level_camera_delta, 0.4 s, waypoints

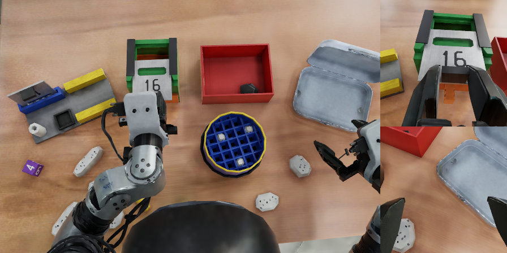R 281 598 139, -38 60 71, 89 2 46, 82. L -73 574 207, -3 42 91, 100 -5 5, 26. Camera 689, 0 97 25, 100 0 0

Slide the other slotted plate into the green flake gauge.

R500500500500500500501 L500499505500500500474
